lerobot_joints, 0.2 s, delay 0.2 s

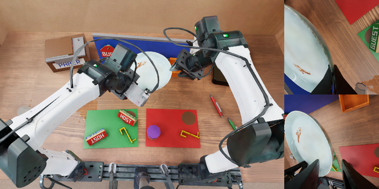R joints 11 92 92 -71 -22 34, 333 -127 241, 22 42 -88, -30 -83 -47, 37. L joints -35 85 73 -49 2 94, 292 35 195, 37 -32 -87, -66 57 -49, 4. Camera -47 1 799, 45 0 -89, 1 -100 1
{"right_j1.pos": 11.5, "right_j2.pos": 92.4, "right_j3.pos": 91.9, "right_j4.pos": -71.2, "right_j5.pos": -21.8, "right_j6.pos": 34.1, "right_grip.pos": 39, "left_j1.pos": -35.5, "left_j2.pos": 84.8, "left_j3.pos": 73.2, "left_j4.pos": -49.4, "left_j5.pos": 1.9, "left_j6.pos": 94.4, "left_grip.pos": 5}

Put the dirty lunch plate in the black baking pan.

{"right_j1.pos": 12.4, "right_j2.pos": 91.7, "right_j3.pos": 89.6, "right_j4.pos": -70.3, "right_j5.pos": -21.5, "right_j6.pos": 34.3, "right_grip.pos": 38, "left_j1.pos": -35.5, "left_j2.pos": 84.9, "left_j3.pos": 73.2, "left_j4.pos": -49.4, "left_j5.pos": 1.9, "left_j6.pos": 94.4, "left_grip.pos": 0}
